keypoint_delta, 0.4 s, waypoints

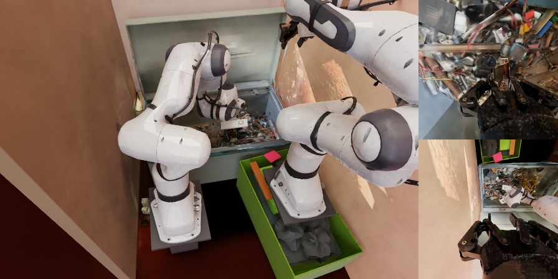R 286 477 844, -6 94 33, -98 1 -19, 56. L 133 1092 988, 15 99 4, -99 15 -4, 35. Camera 1138, 0 76 65, 100 1 0

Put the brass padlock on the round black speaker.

R500500500495500499504500501 L500511501504500500495501499
